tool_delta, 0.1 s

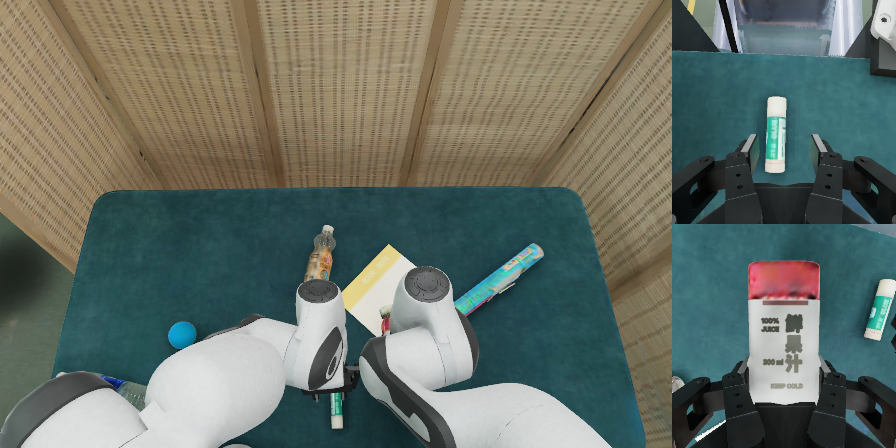R 136 1009 217, 0 99 -10, -96 -2 -26, 50. L -20 1068 141, 5 92 -39, -100 2 -7, 45. Camera 1158, -1 89 46, 100 1 0

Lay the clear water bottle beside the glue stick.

R522533499501501510460 L490538480502500491501
